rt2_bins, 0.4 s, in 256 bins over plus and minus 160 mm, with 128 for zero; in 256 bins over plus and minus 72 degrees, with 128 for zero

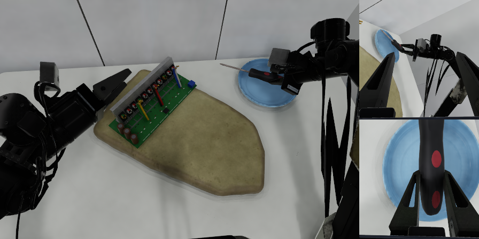R 476 -300 102, 48 36 -80, 86 -38 34, 28. L 346 93 288, 68 -74 0, -32 -29 90, 74. Camera 62 6 646, 48 -4 -88, -7 -100 0

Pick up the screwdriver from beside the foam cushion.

0 116 150 147 126 128 123 255 143 96 116 120 136 120 74
